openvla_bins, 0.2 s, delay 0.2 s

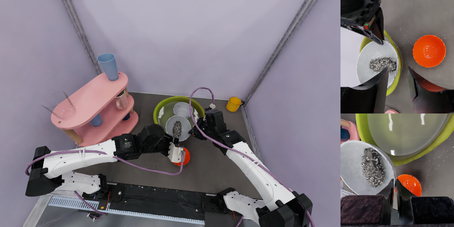R 111 96 718, -35 -12 93, 83 42 37, 4. L 23 138 646, 80 12 59, -17 99 2, 34. Camera 827, 2 -62 -79

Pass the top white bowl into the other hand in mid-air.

128 128 128 128 128 128 0 133 130 138 128 128 129 97
